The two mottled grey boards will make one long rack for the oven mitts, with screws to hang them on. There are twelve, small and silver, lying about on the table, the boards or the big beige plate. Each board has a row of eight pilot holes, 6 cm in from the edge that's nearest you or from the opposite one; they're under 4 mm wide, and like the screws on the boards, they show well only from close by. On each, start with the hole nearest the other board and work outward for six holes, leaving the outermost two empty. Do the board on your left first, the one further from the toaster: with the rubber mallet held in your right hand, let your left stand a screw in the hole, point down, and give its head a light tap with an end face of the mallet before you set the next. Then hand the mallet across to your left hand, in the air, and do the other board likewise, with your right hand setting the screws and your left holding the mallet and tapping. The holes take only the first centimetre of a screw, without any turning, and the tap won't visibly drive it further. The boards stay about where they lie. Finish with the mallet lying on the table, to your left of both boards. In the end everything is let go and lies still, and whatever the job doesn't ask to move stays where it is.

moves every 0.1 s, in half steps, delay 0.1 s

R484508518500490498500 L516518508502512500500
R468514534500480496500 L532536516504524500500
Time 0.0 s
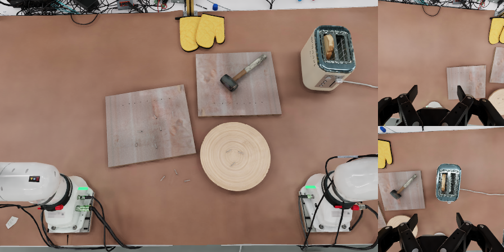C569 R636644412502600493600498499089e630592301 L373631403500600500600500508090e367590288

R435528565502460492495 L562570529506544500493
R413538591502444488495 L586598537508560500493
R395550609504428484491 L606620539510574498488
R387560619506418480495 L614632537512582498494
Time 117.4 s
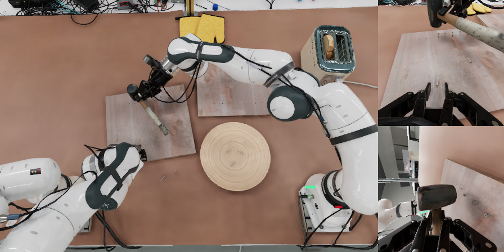C569 R436731369429546446537589527025e575662337 L433750323503571570600499497035e398613225

R504500494 L496492528508498502500
R504500494 L494494522506498502500
R504500494 L494496516
R504500496 L494500508
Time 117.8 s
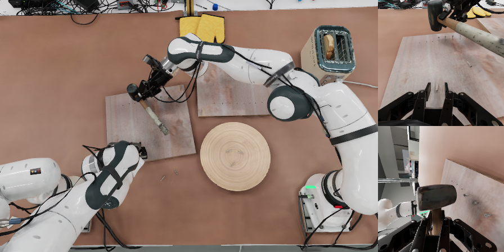C569 R436731369429546446537589527025e575662337 L433749326502569573600500498035e399615223

R504500496
R504498498 L498502496
R504498498 L498502494
R504496500 L498502494
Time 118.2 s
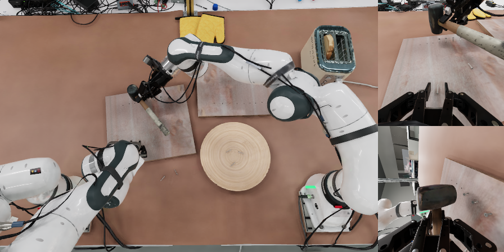C569 R437732368430546446538589527025e575661337 L433749327502568573600500498035e399617222

R504496502 L498502494
R502496502 L498502494
L498502494
L498502494
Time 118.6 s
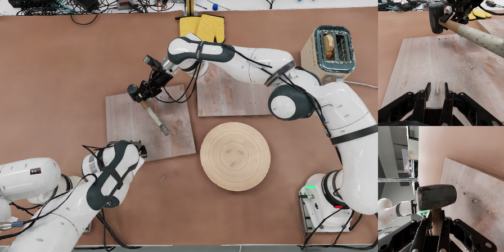C569 R437731368430546446538589527025e575661337 L433749327502568573600500498035e399617222

L498502494
R496502500 L498502494
R496502502 L498502494
L498502494
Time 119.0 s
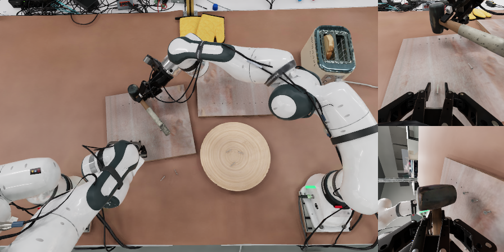C569 R437731368430547446538588527025e575660337 L433749327502568573600500498035e399616222

L498502496
hold
hold
hold
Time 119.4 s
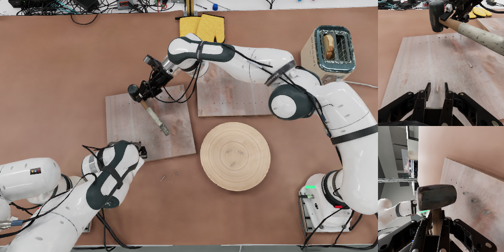C569 R437731368430547446538588527025e575660337 L433749326502569572600500498035e399616222

L498498504
L500496504
L500496502
hold
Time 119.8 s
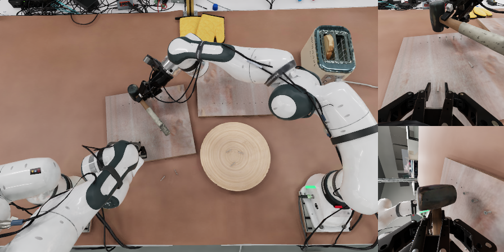C569 R437731368430546446538589527025e575660337 L432749326501569573600500498035e399616223

Le498504496
Le498504494
hold
hold
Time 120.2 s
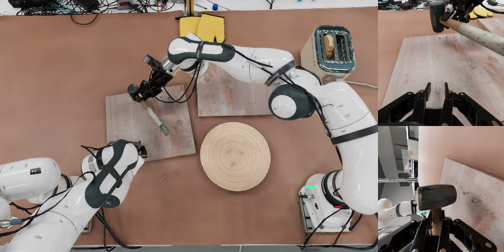C569 R437731368430546446538589527025e575660337 L432749326501569573600501498035e399615223

hold
hold
hold
hold
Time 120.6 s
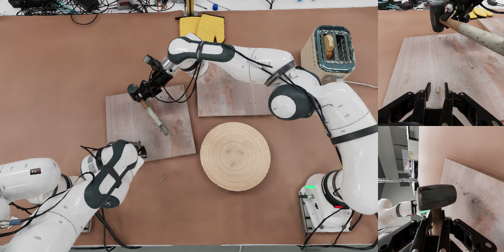C569 R437731368430546446538589527025e575661337 L432749326501569573600500498035e398615223

hold
hold
hold
hold
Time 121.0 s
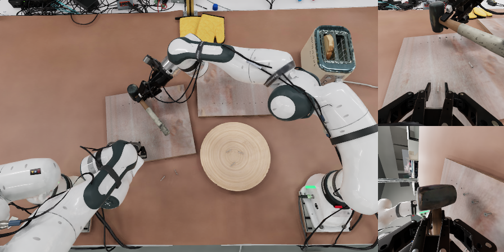C569 R437731368429546446538589527025e575661337 L432749326501569572600500498035e398615222

L500504502502502500493e504520482
L500508500502502500493e504526476
L500510500502502500483
L500510500504502500490
L500512506506502500491
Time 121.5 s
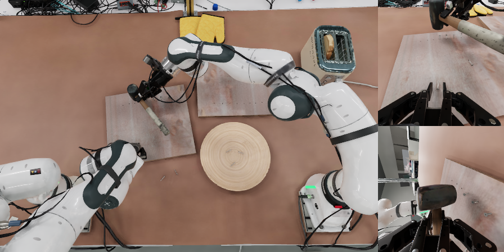C569 R437731368429546446538589527025e575661337 L432750324502570571600500498018e398616222

L500512508506502500500e512552458
L500512512506502500500
L500512516506502502500
L500508516508502502500
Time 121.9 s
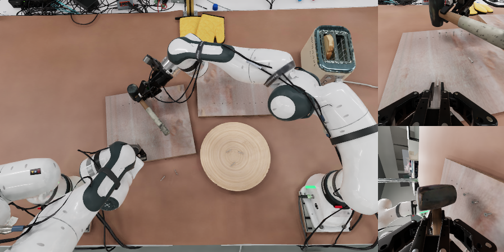C569 R437731368429546446538589527025e575661337 L432752323502571571600499498018e399618220

L500506516506502502500
L500506514
L502504512
L502504512
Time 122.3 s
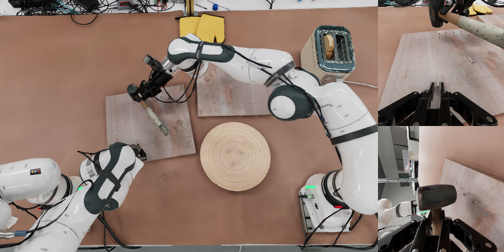C569 R437731368429546446538589527025e575661337 L432752324502570572600500497018e399620218

L500504512
L502504510
L502504508
L504504506
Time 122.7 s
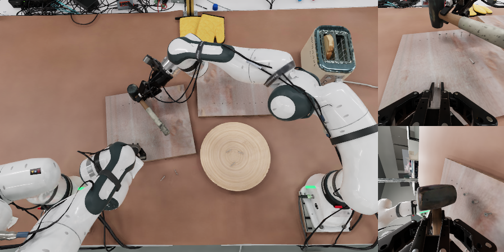C569 R437731368430546446537589527025e575661337 L432752325502569572600500497018e399622217

L506504504
L506504502
L506504500
L504504498
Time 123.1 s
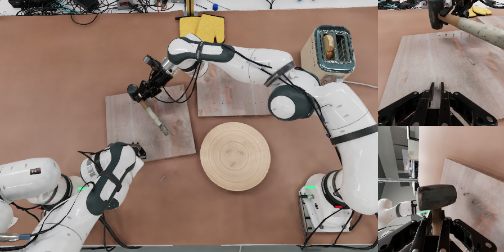C569 R437731368430546446537589527025e575661337 L432752326502568573600501496018e400623216

L504504496
L502504496
L502504496
L502504496
L502504496
R502542500500500502490 L502504496500498498482
R504582500498500504490 L502504496500498498482
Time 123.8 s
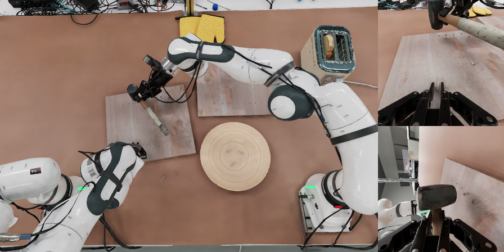C569 R437731368430546446537589527025e575662337 L432752326502568573600501497017e400623216

R502580502 L502504496500498498483
R500566506 L496498494500498500494e490492502
R494500510 L498482494500498500494
R492442512 L496466494498500500494
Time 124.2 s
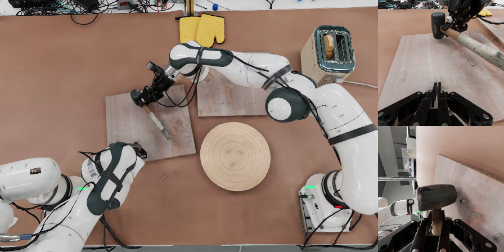C569 R438740367430544445536590526025e575665337 L433752326502568573600499498006e399623216

R516438508 L492452494
R538438504 L488440490
R582450501 L476450488490492504494
R616460497 L466464484482484506494
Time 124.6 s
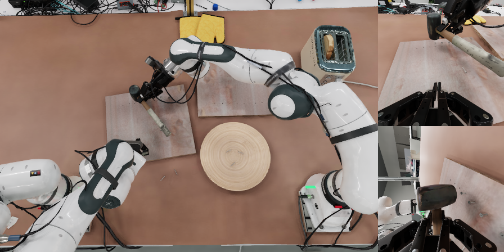C569 R440732369429544445535590527025e579659339 L437743329505565576600496496006e394618219

R640470493 L456476490470466506494e434336687
R652476487 L450484498458450506494e434334725
R636484483 L448490502444436503494
R616490481500506498490 L450500502434428501494
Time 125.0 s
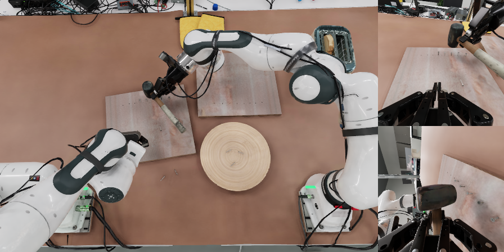C569 R459728370430544444534590527025e590645343 L436732334495570571598491516006e385603233

R574494483500506498490 L450508504430426497494
R538496484500506498490 L452510508430426493494
R512496488500506498490 L458506516434428485494
R498494494500506500490 L460502522436428481494
